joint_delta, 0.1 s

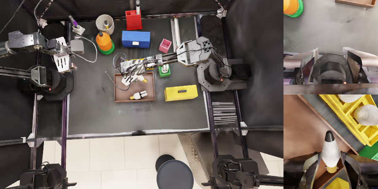R joints 2 37 -18 -6 88 48, 1 -22 68, 9 -27 -96, 71 -66 25, 34. L joints 7 -39 32 2 87 -5, 33 282 253, 3 -15 -99, -99 -15 0, 47. Camera -287 -21 1020, 19 -1 -98, -6 -100 0

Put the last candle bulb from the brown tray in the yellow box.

R515442543450479561466 L500500500500500500499
